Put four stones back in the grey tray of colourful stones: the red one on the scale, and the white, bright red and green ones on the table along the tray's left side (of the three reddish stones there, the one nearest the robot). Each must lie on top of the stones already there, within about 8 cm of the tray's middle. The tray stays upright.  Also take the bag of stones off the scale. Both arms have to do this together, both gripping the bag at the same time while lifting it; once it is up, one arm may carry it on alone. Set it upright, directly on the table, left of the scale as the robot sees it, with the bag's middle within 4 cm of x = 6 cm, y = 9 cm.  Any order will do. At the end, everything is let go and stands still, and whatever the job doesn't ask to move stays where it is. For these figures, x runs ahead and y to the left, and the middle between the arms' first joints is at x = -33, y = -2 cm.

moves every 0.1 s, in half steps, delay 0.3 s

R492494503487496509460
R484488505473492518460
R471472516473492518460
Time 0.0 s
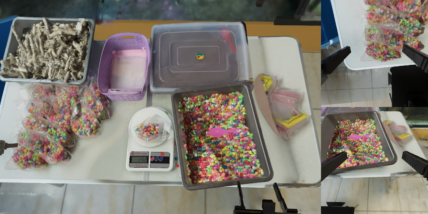C568 R547699267505561579600500494092e556681148 L351701301502596527599501489092e339684245

R461464519473492518464
R465466519475490518477
R473472516473490518490
R487484507485496511500
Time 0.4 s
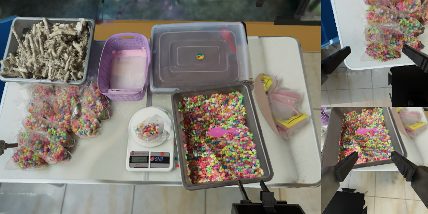C568 R540695269490576564599514499042e562689175 L351701301502596527599501489092e339684245

R498492504
hold
hold
hold
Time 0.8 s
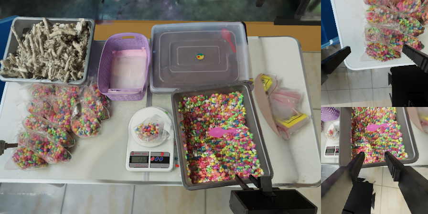C568 R537692271481582555598521502033e564689201 L351701301502596527599501489092e339684245

R498502504498502502500e496500504
R486504521497502508500e487502517
R470508545495500514500e474504530
R455512564493500519500e463504541
R440516575492500521500e454502552
R424522582488500521500e447498559
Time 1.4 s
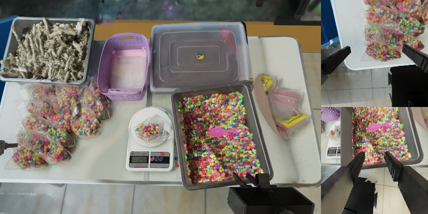C568 R533693276477582552596527500032e561689204 L351701301502596527599501489092e339684245

R411528586486498519500e443492565
R400532582485494515500e439488565
R394534575487492509500e437482565
R395532567486492503500e439476561
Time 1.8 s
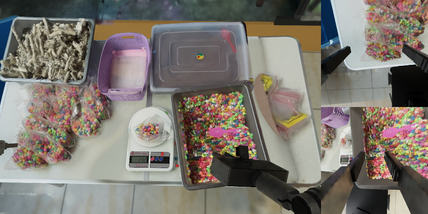C568 R518698294464582545591542498032e551689216 L351701301502596527599501489092e339684245

R402532554488490499500e445472559
R411530541490490495500e450474548
R428524530491492493500e457476540
R447518520496494494500e468482527
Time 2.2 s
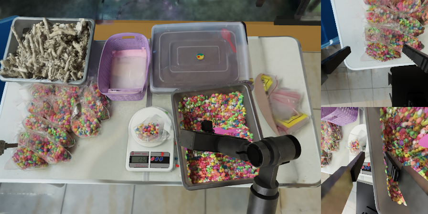C568 R496706308458584534589545499032e539685229 L351701301502596527599501489092e339684245

R471510512e483490513
R490504505e495496506
hold
hold
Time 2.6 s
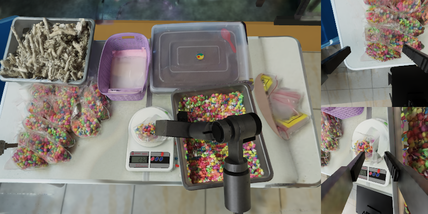C568 R484711313460587528591541501032e532681235 L351701301502596527599501489092e339684245

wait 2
L508502505500504500500e502500502
L534508517500518498500e508498505
L567518533500534494500e519498508
L602524544501548492500e527496512
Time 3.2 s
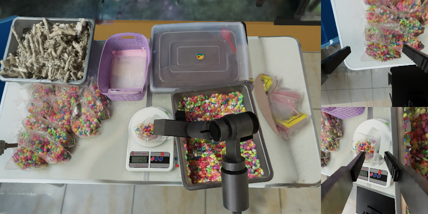C568 R484711313460587528591541501032e531681235 L351701301502596527599502488092e339684246

L630528548503558490500e531494515
L652532546505564486500e538492517
L670532538507570481500e543490517
L683530527508570479500e546488518
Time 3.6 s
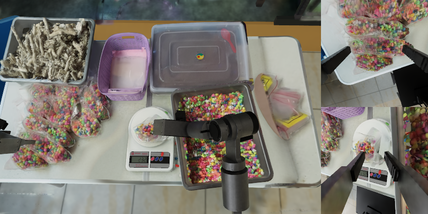C568 R484711313460587528591541501032e531681235 L371707310516596524589497455092e344683248

L686526515512566477500e546486518
L679522503514562477500e545486514
L666518496514556477500e543484517
L650512492514548477500e539484515
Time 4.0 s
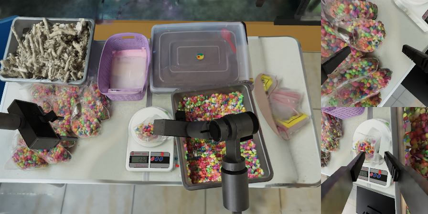C568 R484711313460587528591541501032e531681235 L410714317541590515552491415092e353680252

L627508488514538481500e535486511
L599506488513528485500e529488508
L571504490509520489500e521490506
L542502495505512494500e512492505
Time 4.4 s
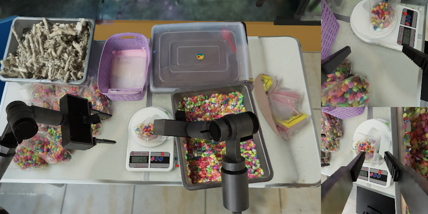C568 R484711313460587528591541501032e531681235 L443717315559580506515496401092e361677255

L514500499e504498502
hold
hold
hold
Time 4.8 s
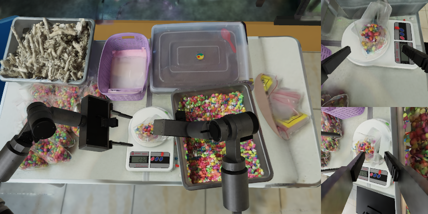C568 R484711313460587528591541501032e531681235 L453718314564577503505500400092e365676256

hold
R496506500500502498500 L510508503
R490514501 L519514507
R488516501 L521514508500502498500
R490514501498502498500 L517512507
R492516505 L514512503
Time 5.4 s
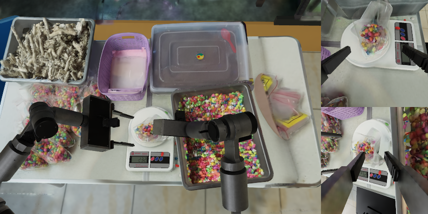C568 R483712313461588529592540500032e530681235 L455720314564577503505500400092e366675256

R493516507 L514514501
R492516505 L512514501
R492516505 L510512501
R494512502 L510510501
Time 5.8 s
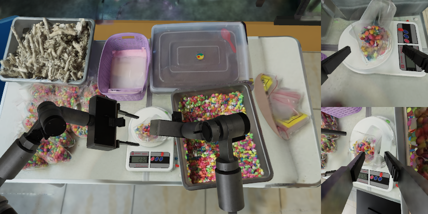C568 R481715314462588528592540499032e529681235 L458722315565576502504500400092e368674257

R494510502 L508508501
R494510504 L508508499
R496510504 L508508499
R496510502 L506508502
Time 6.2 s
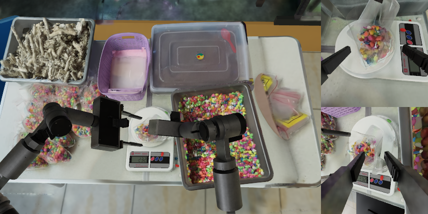C568 R480718315462588528592540499032e528681234 L461725315565576502504500400092e370673256

R496508502 L506506502
R496506502 L506504500
R498506502 L504506500
R498506502 L504506500
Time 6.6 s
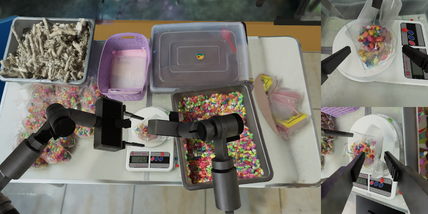C568 R479720316462588528592540499032e528682234 L462727315565576502504500400092e371673256

R498504500 L504504500
R498504500 L504502502
R498506502 L504504502
R498504502 L504504500
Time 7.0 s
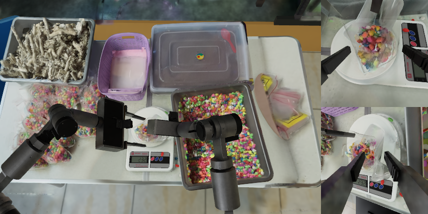C568 R479722316462588528592540499032e528682234 L463728315565576502504500400092e372673256

R498502500
R498504500 L502502500
R498504502 L504504502
R498504502 L504504502
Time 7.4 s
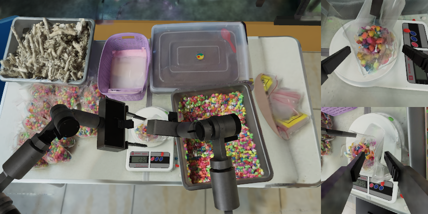C568 R478722316462588528592540499032e528682234 L464728315565576502504500400092e372672257

R498504500 L502502500
R496504500 L502502500
R498504502 L504504500
R498504502 L504504500
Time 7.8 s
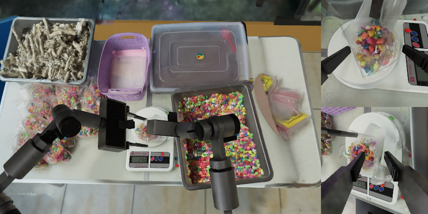C568 R478723317462588528592540499032e527682234 L464729316565576502504500400092e373672257

hold
R500500500500500500468 L500500500500502500460
R500500500500500500468 L500500502500502500460
R500500500500500500479 L500500500500500500460
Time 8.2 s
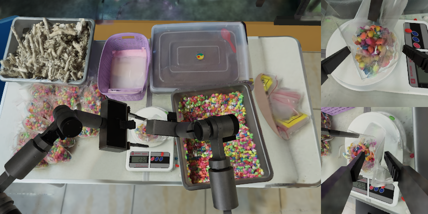C568 R477724317462588528592540499032e527682234 L465730315565576502504500400092e373672257

R500500500500502500489 L500500500500500500460
R500502500500500500490 L500500500498500500460
R500502500500500500490 L500500500500500500460
hold
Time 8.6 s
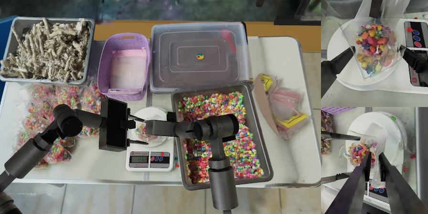C568 R477724317462588528592539500011e527682234 L465730316564576502503501400075e373672257

hold
hold
hold
R500492500 L500492500
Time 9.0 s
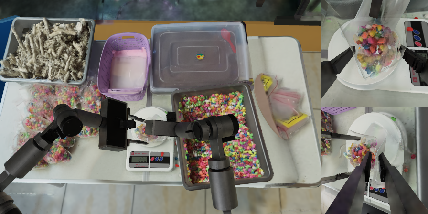C568 R477724317462588528592540500011e527682234 L465730316564577502503501400074e373672257

R500486500 L500486500
R498472500 L498472500
R496460498500502502492 L494460498
R487452493500500502492 L488452495
R479450490500500500492 L479450490
R473456488 L473456486
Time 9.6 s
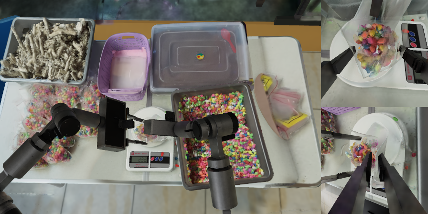C568 R476718316462588528592540501009e526680235 L464725315564577502503501400074e372672257

R469462486 L469464485
R481480492 L481482492
R494494498 L496496498
hold
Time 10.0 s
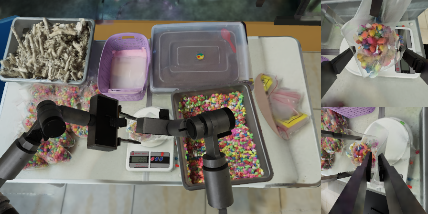C568 R470709313461588528592540501009e523678238 L458715313564577502503500400074e369673257

hold
R500500500500502500522
R500500500500502500522
R500500500500498500514
hold
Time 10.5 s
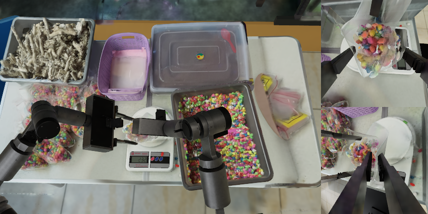C568 R470708313462588528592540498015e522678238 L458715312564577502504499400074e368674257

hold
hold
hold
R506486496
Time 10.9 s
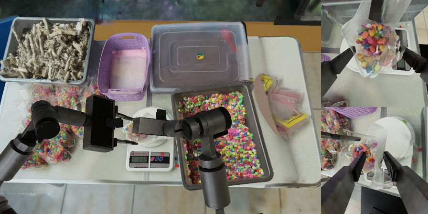C568 R470708313462588528592540499029e522678238 L458715312564577502503500400074e368674257

R513472493
R521454488
R525444482
R535444509503486492488
R543446537505472486488
R534450549505468486494
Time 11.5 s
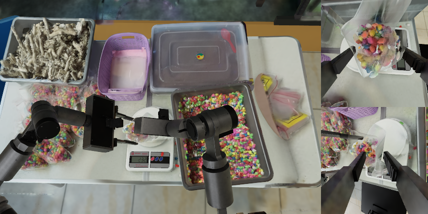C568 R474699310462588528592540499029e524674242 L458715312564577502503500400074e368674257

R523458554507468485500
R511476531503484492500
R503494508
hold
